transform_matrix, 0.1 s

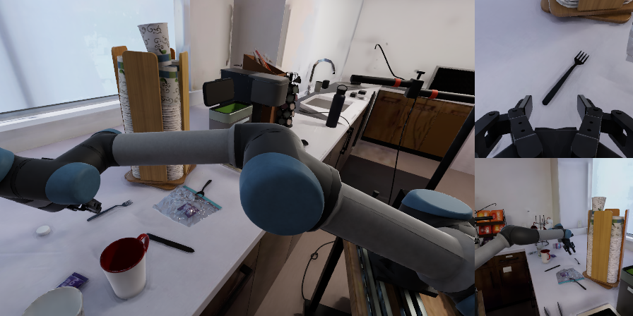R 862 185 66, 12 -56 -82, -98 -21 0, 58. Camera 339 538 536, 23 -84 -48, -95 -30 8
matrix: 0.175 -0.977 0.122 0.862 -0.799 -0.213 -0.562 0.185 0.575 0.001 -0.818 0.066; gripper: 0.058

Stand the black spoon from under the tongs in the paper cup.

matrix: 0.174 -0.977 0.121 0.863 -0.799 -0.212 -0.563 0.182 0.576 0.002 -0.817 0.063
